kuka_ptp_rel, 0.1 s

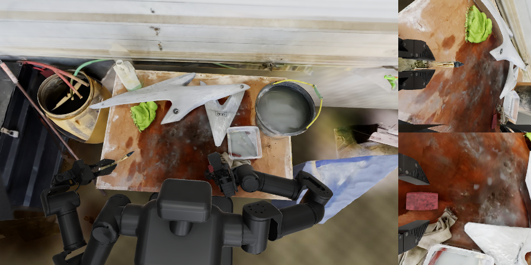R joints -34 -65 67 -150 -113 34 -75, 246 -120 65, 35 17 -92, 45 -89 1, 70. L joints 44 23 52 -120 9 10 -82, 231 391 78, 48 -59 -65, -79 -61 -2, 18. Camera 61 -46 1273, 29 1 -96, 7 -100 1

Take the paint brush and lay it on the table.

R: PTP_REL {A1 0.39, A2 -0.19, A3 0.00, A4 -0.19, A5 0.49, A6 -0.43, A7 0.13}
R: GRIP(71.6)
L: PTP_REL {A1 -0.34, A2 -0.42, A3 -0.38, A4 3.01, A5 -0.43, A6 -2.34, A7 0.58}
L: GRIP(2.4)
